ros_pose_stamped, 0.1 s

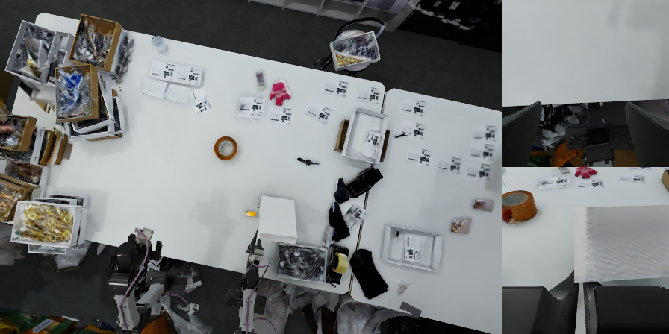R 420 -192 194, 100 6 0, 6 -100 -1, 4. L 280 272 307, 48 -2 -88, -2 -100 1, 87. Camera 658 -103 1503, 5 2 -100, 23 -97 0
right_pose: {position: {x: 0.4200, y: -0.1923, z: 0.1936}, orientation: {x: -0.708, y: -0.021, z: -0.706, w: 0.025}}
right_gripper: {position: 0.0042}
left_pose: {position: {x: 0.2796, y: 0.2718, z: 0.3071}, orientation: {x: 0.968, y: -0.008, z: 0.249, w: 0.010}}
left_gripper: {position: 0.0870}

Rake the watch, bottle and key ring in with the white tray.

right_pose: {position: {x: 0.3824, y: -0.1934, z: 0.1951}, orientation: {x: -0.699, y: -0.021, z: -0.714, w: 0.025}}
right_gripper: {position: 0.0000}
left_pose: {position: {x: 0.2796, y: 0.2718, z: 0.3073}, orientation: {x: 0.968, y: -0.008, z: 0.249, w: 0.010}}
